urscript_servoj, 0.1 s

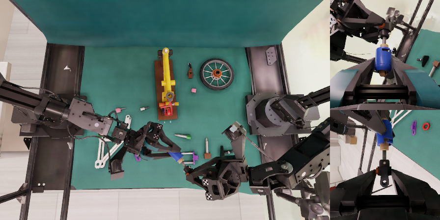R joints 38 -8 13 -38 43 128, -220 -56 318, -9 80 -60, 27 -56 -78, 25. L joints -17 -6 33 11 -21 54, -160 -10 303, -35 -93 -10, -37 24 -90, 27. Camera -150 25 793, 22 -2 -97, 0 -100 2
servoj([0.6554, -0.1479, 0.2219, -0.6620, 0.7549, 2.2385]) # right
rq_move(149) # right
servoj([-0.3028, -0.0998, 0.5673, 0.1961, -0.3707, 0.9482]) # left
rq_move(143) # left

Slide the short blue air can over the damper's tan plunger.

rq_move(255) # right
servoj([-0.3146, -0.0884, 0.5459, 0.1562, -0.3566, 0.9819]) # left
rq_move(255) # left
